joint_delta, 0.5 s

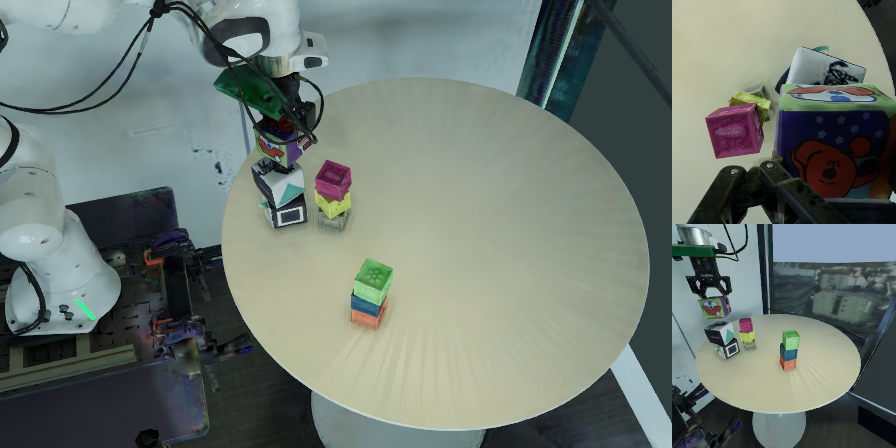R joints 6 -12 10 -138 0 125 -23, 449 120 244, 1 -2 -100, -64 77 -2, 72. Camera 324 -791 1216, 14 56 -81, 97 -24 0

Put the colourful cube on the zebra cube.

R497478485475518500469460
